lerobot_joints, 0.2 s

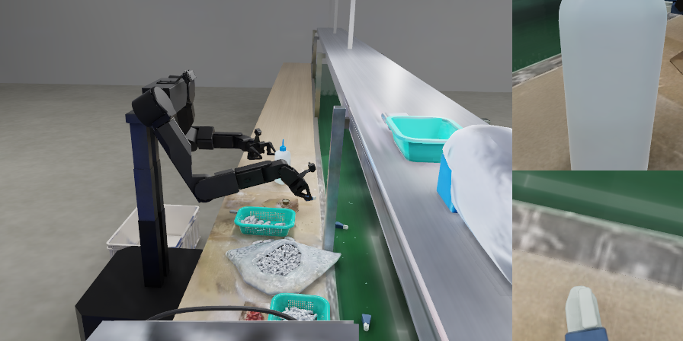R joints -32 4 18 -72 -13 -2 60, 600 -116 54, 64 16 -75, 24 -97 -1, 23. L joints -4 -34 3 93 35 -43 -9, 407 251 106, 72 -67 -14, -68 -73 1, 95. Camera 554 -1829 788, -9 93 -34, 100 10 0
{"right_j1.pos": -32.0, "right_j2.pos": 4.1, "right_j3.pos": 18.1, "right_j4.pos": -71.6, "right_j5.pos": -13.0, "right_j6.pos": -2.1, "right_j7.pos": 60.3, "right_grip.pos": 23, "left_j1.pos": -3.8, "left_j2.pos": -34.0, "left_j3.pos": 2.5, "left_j4.pos": 93.0, "left_j5.pos": 34.8, "left_j6.pos": -43.0, "left_j7.pos": -8.7, "left_grip.pos": 95}

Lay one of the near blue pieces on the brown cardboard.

{"right_j1.pos": -21.4, "right_j2.pos": 4.4, "right_j3.pos": 18.3, "right_j4.pos": -89.1, "right_j5.pos": -9.4, "right_j6.pos": -6.9, "right_j7.pos": 65.0, "right_grip.pos": 0, "left_j1.pos": -3.8, "left_j2.pos": -34.0, "left_j3.pos": 2.5, "left_j4.pos": 93.0, "left_j5.pos": 34.8, "left_j6.pos": -43.0, "left_j7.pos": -8.7, "left_grip.pos": 96}
